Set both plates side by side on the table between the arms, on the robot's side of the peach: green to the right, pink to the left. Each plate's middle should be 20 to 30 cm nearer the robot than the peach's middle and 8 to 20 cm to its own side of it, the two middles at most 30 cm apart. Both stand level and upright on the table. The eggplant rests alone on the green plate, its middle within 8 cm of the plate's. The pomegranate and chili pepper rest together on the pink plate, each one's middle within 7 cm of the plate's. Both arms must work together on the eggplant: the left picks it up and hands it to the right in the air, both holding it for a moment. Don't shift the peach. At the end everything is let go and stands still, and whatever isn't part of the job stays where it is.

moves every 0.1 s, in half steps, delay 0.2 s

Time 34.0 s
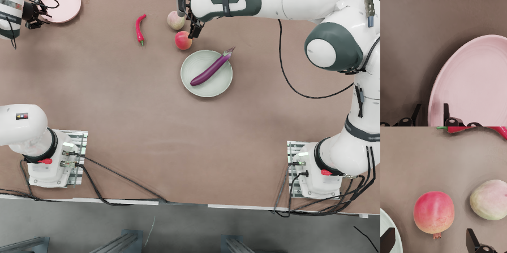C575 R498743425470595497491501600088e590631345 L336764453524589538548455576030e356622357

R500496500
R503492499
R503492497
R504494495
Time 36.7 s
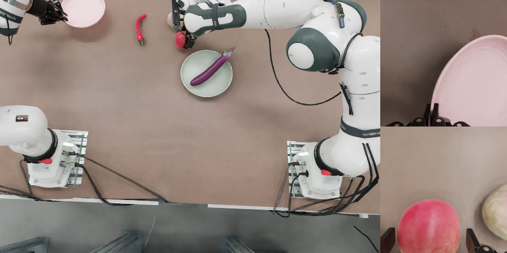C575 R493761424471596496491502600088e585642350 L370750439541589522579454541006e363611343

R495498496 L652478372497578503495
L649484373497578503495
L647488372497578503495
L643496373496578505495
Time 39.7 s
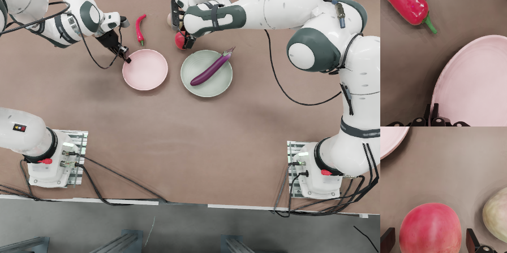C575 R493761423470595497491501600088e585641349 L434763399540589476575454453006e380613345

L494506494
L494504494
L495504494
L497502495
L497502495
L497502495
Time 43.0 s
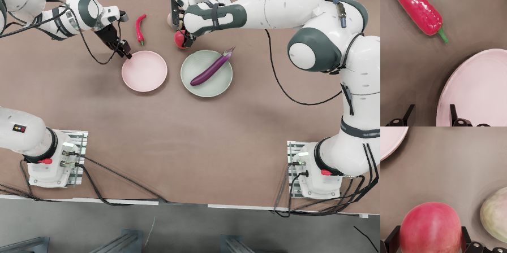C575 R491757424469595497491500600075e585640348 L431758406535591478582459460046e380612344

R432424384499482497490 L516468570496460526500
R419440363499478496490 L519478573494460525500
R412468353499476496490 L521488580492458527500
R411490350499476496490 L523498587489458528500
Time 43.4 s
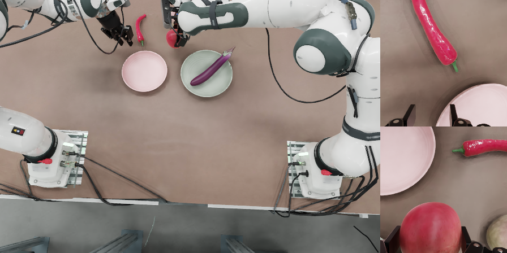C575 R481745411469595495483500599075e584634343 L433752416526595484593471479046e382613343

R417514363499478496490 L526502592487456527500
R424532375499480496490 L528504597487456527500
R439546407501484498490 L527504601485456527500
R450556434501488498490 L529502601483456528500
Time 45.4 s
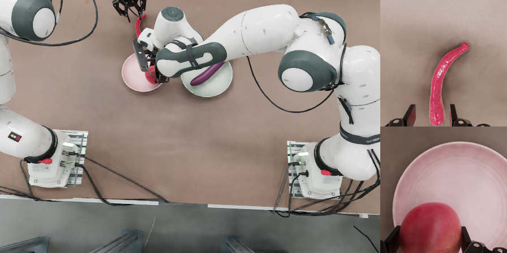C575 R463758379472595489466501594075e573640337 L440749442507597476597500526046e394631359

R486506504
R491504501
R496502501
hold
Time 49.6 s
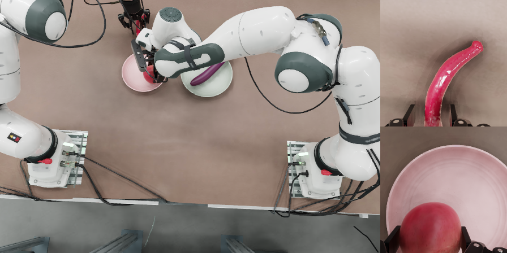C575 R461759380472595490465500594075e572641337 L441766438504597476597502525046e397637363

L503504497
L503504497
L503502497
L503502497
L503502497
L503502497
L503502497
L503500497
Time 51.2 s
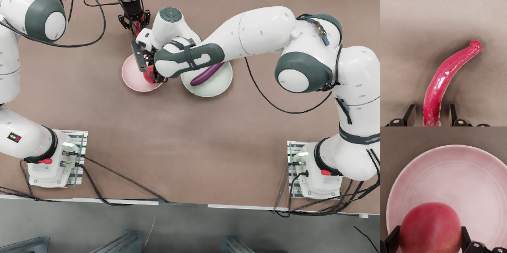C575 R461759380472595490465500594080e572641337 L441767439505597477597500523030e397637363

R502492501 L495498494498498499482
R506484502 L495498494498498499484
R515460505 L495488494498498499484
R523438505 L495478494498498499484
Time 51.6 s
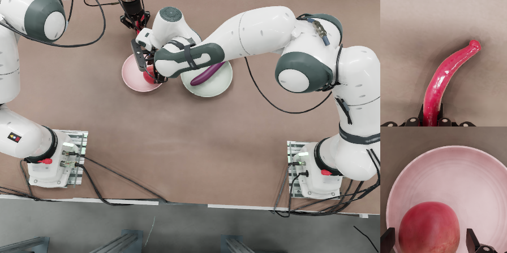C575 R460758380471595490465500594089e573640337 L442767439505597477597500523017e397637363

R551424506499504497500 L496450492
R574414505497506495500 L495422490499500497490
R610428505498510493500 L495404463497506495490
R637442504499514489500 L494398433498512493490
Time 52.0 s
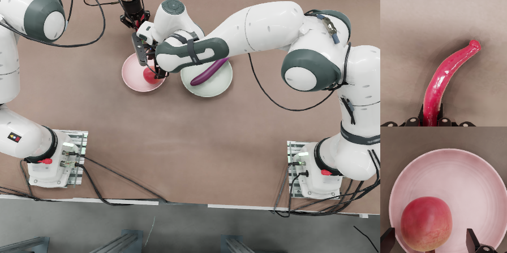C575 R464749383471595491467499594089e577634336 L442765440506597478597500523017e396635361

R661460502500520487500 L493420382498522487490
R675472503500524487500 L491442344497530482490
R678478506502526488500 L489466316499536477490
R678478508502528488500 L489480302498536472490
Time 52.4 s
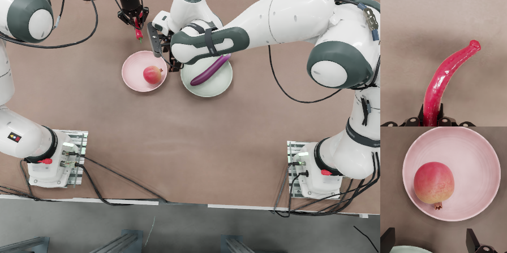C575 R484742386475597493474501597089e588622332 L443754430508597477599495512017e393625354

R675476509504528489500 L489490303498536472490
R671474510503528490500 L486492313498534474490
R668472511503528490500 L487498349498528479490
R667472511503528490500 L489506383499520483490
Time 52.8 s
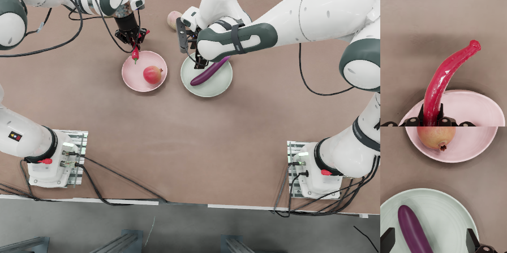C575 R511739389482598496487501599089e599611325 L443755402515595473598482492017e388614343

R664472512503528490500 L493514431500510487490
R663472514501528490500 L498520466501504492490
R647472513501526490500 L502520488500500494490
R632474512501524490500 L506520500500498494490
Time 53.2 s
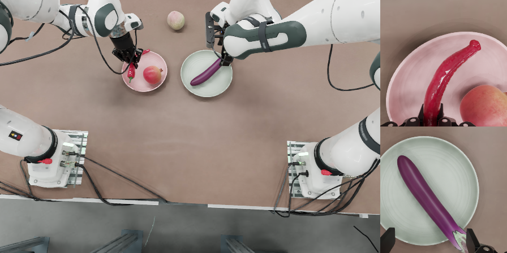C575 R540736392487599499502501600089e611604316 L441758387517594471596477481017e386610337

R596478507501516492500 L510522503497496495490
R568482505501512492500 L511524504497496495490
R535486503502506492500 L511524504497496495490
R515488505502502494500 L513524504497496495490
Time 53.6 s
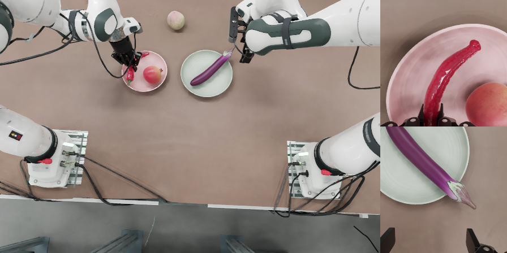C575 R554734393488599499510502599089e616602312 L440760387517594471595477480017e387610338

R506490506502500494500 L513518504497496495490
R504492508502500494500 L515514507497494495490
R504492508502500494500 L515508507497494495490
R504492508502500494500 L515504507497496495490
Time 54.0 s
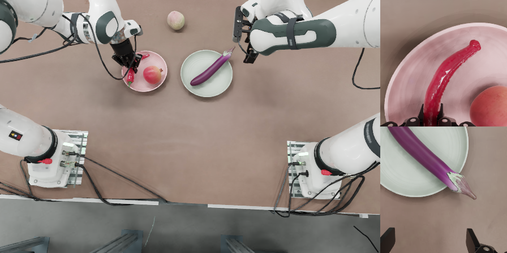C575 R556734392489599500511502599089e617601310 L440763386517594471595477480017e387611339

R503492509502500494500 L515504507497496495490
R503492509502500494500 L515504507497496495490
R501490509 L515504507497496495490
R501490509 L515504507497496495490
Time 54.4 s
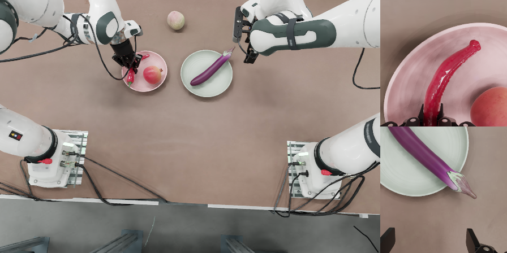C575 R556734392489599500511502599089e617601310 L440763386517594471595477481017e387612339

R501490509 L515504507497496495490
R501490509 L512504508497496495490
R501490509 L510502507
R499492508 L510502507
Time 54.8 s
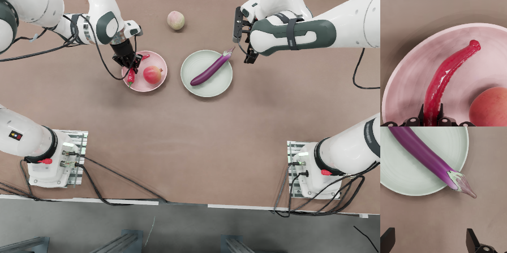C575 R557734392490599500511501599089e618601310 L441763386519594471595476482017e387612340

R498494508 L508502507
R496496507 L508502507
R498500506 L508502507
R499500504 L506502506
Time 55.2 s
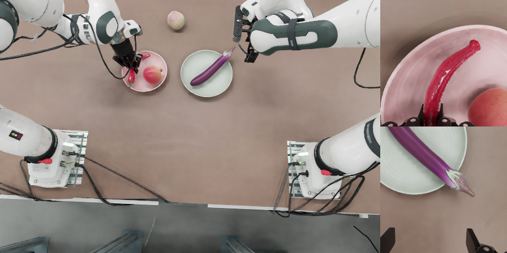C575 R557733393491600500511501599089e618601310 L441764386519594471595475482017e387612340

R499500504 L506502506
R499500504 L507502504
R499500504 L503502503
R499500504 L504500501
R497500503
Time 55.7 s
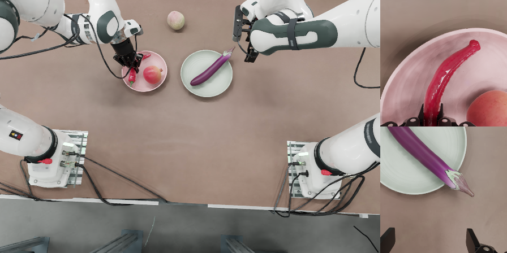C575 R557733393491600500511501599089e618601310 L442764387520594471595475483017e388612341

R497502503
R497502501
R497504501
R497504501
R497504501
R497504501
R497504501 L498498499500500500519
R497504501 L498498499500500500519
R497504501 L498498499500500500519
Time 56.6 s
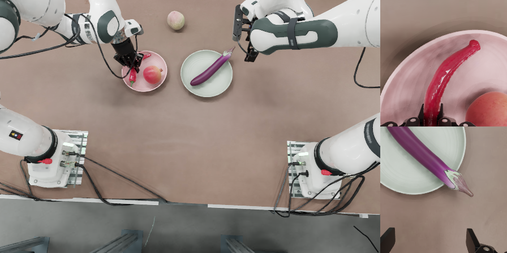C575 R557732393491600500511501599089e618601310 L442764387520594471595474483017e388612341

R497504501 L498498499500500500512
R497504501 L497490501
R497504501 L494480505
R497504501 L483456514499498502500
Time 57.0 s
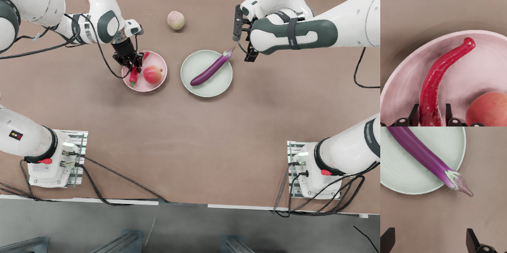C575 R557732393491600500511501599089e618601310 L442764387520594471595474483036e388612341

R497504501 L471432518501496503500
L440410525505490506500
L409392530510484509500
L369390530514474515500
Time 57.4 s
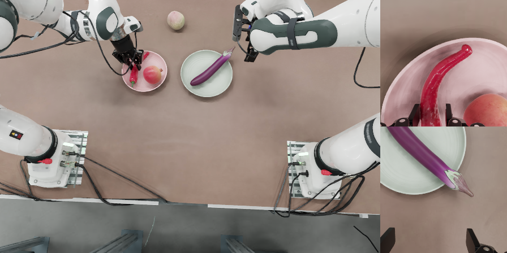C575 R557733393491600500511501599089e618601310 L441760391522593472595473484036e385611339

L338396522517468520500
L319404514517462524500
L315410509517460526500
L331418505515462526500
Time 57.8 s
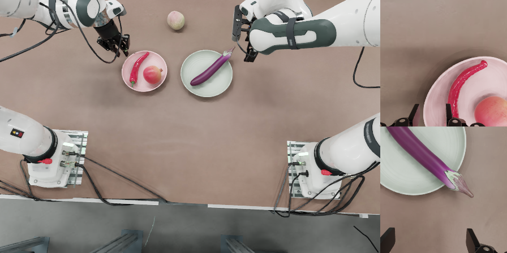C575 R556733393491600500511501599089e617601310 L424747400521596482598478497036e379605329

L348426502513464525500
L386442495508472521500
L416456488505480516500
L447472483504488514500
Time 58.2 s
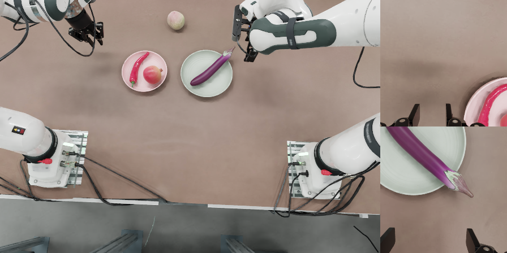C575 R556733393491600500511501599089e617601310 L402737405515599492598487514036e372601318

L465482478503494511500
L474488477501496511500
L478488478501498509500
L479488481501498509500
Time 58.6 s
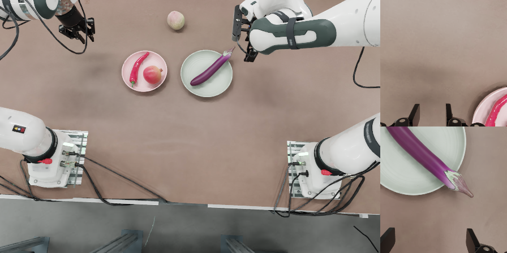C575 R556733393491600500511501599089e617601310 L398735406513599494598488519036e370600315

L479486481501500509500
L479486481501500509500
L479486481501500509500
L479486481501500509500
L479486481501500509500
L483486482502498507500
L488488486
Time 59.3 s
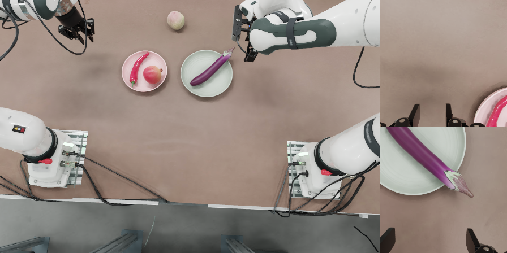C575 R556733393491600500511501599089e617601310 L397735405511599494598490519036e370600314

L493492489
L495498494
hold
hold
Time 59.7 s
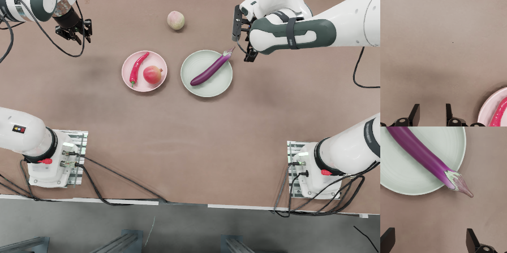C575 R556733393491600500511501599089e617601310 L396733403510599495598491519036e370599311

hold
hold
hold
hold
hold
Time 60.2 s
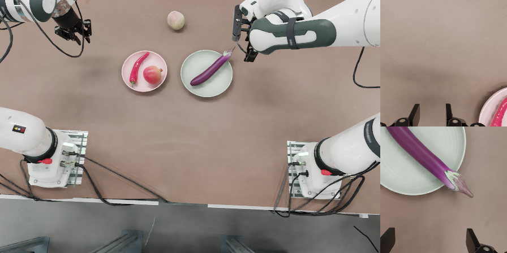C575 R556733393491600500511501599089e617601310 L395733403510599495598492520036e369599311

L504500499
hold
hold
hold
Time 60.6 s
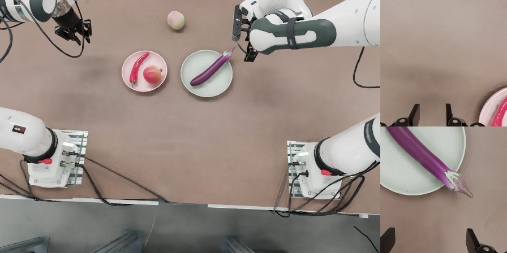C575 R556733393491600500511501599089e617601310 L395733403509599495598492519036e369599311

hold
hold
hold
hold
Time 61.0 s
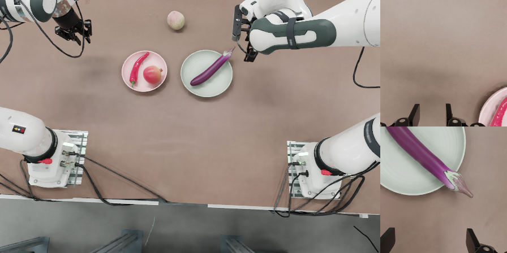C575 R556733393491600500511501599089e617601310 L395733403509599495598492519036e369599311

hold
hold
hold
hold
